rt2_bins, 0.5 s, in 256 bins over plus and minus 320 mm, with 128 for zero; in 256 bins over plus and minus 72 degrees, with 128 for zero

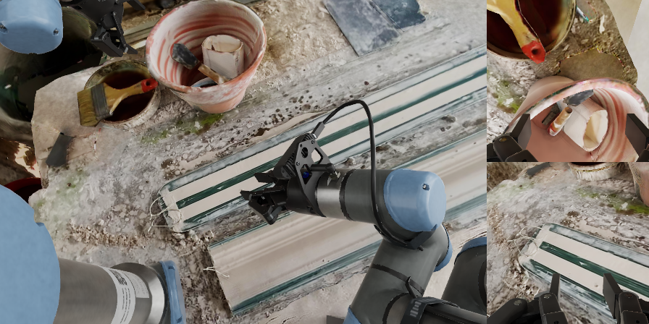R 271 19 144, 21 72 -66, 86 -45 -22, 42. L 558 283 228, 28 -22 -94, 95 -6 30, 88. Camera 74 -18 767, 37 9 -93, 10 -99 -6

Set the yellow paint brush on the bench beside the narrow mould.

0 128 128 128 128 128 128 132 110 158 76 94 157 159 0
